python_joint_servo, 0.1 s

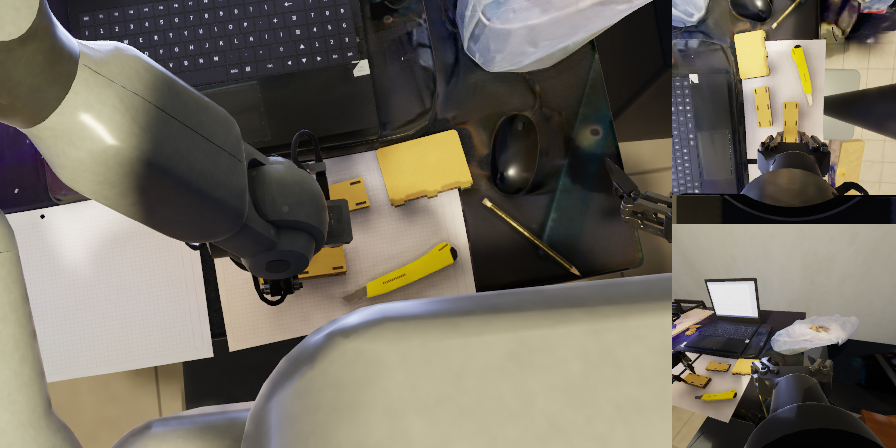R joints 44 -62 -107 138 42 -20 -18, 294 -328 191, 78 24 -59, 27 -96 -3, 89. L joints 140 85 -62 -117 -104 33 -22, 235 62 32, 0 0 -100, -100 -5 0, 35. Camera 103 13 1071, 16 -2 -99, -11 -99 0
right.servo_j([0.768, -1.076, -1.865, 2.402, 0.726, -0.354, -0.314])
right.gripper.move(0.089)
left.servo_j([2.447, 1.482, -1.085, -2.049, -1.815, 0.574, -0.377])
left.gripper.move(0.035)

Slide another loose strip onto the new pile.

left.gripper.move(0.050)
